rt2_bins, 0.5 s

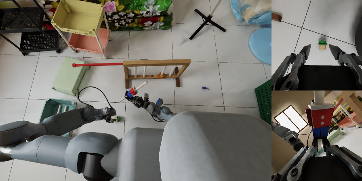R 307 191 229, 29 93 23, 78 -9 -63, 15. L 186 273 100, 10 -39 -92, -94 -33 4, 61. Camera 75 114 1201, 28 1 -96, 6 -100 0

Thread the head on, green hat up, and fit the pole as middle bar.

0 124 133 122 129 129 123 255 116 132 119 139 126 127 105
